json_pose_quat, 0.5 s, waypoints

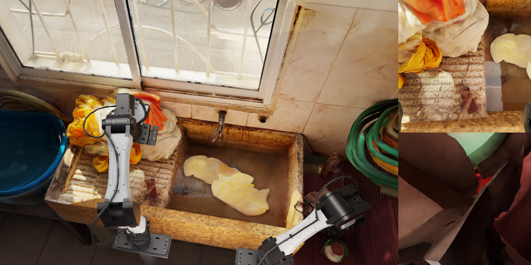R 233 -493 41, 34 1 -94, -12 -99 -5, 48. L 279 267 486, 48 -1 -88, -3 -100 0, 98. Camera -338 -43 1414, 58 10 -81, 16 -99 0
{"right": {"position": [0.233, -0.493, 0.041], "rotation": [0.016, -0.983, 0.063, -0.174], "gripper": 0.048}, "left": {"position": [0.279, 0.267, 0.486], "rotation": [0.003, 0.968, -0.016, 0.250], "gripper": 0.098}}

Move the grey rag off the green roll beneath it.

{"right": {"position": [0.258, -0.497, 0.136], "rotation": [-0.001, -0.931, 0.087, -0.354], "gripper": 0.005}}
